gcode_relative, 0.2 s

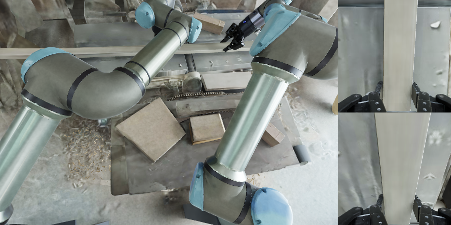R 737 -498 49, 3 50 -86, -100 5 0, 48. L 757 -154 46, 1 6 -100, -100 4 0, 48. Camera 66 1 799, 41 -17 -90, -19 -98 10

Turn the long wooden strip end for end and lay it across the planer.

T1 G91 G1 X0.4 Y-1.6 Z-2.6 A0.0 B0.0 C0.0 S8.2
T2 G91 G1 X-0.1 Y-0.9 Z-2.5 A0.0 B0.0 C0.0 S7.5
